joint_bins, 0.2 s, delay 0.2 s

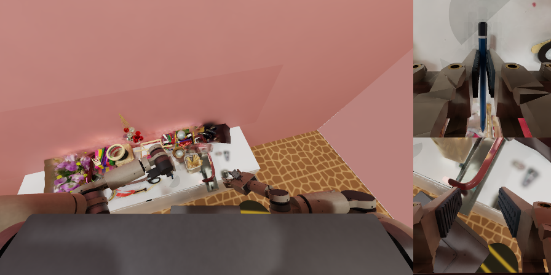R joints 132 -77 -7 106 4 -71 -118, 344 -111 165, 44 37 -82, 64 -76 0, 40. L joints -110 -101 147 -64 -5 82 103, 400 209 40, 0 0 -100, -35 94 0, 7. Base. Head 0 58. Camera 129 -2 878, 53 -1 -85, 0 -100 0

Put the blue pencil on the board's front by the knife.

128 128 128 128 128 128 128 134 155 123 128 100 155 146 116 10 128 128 128 128 128
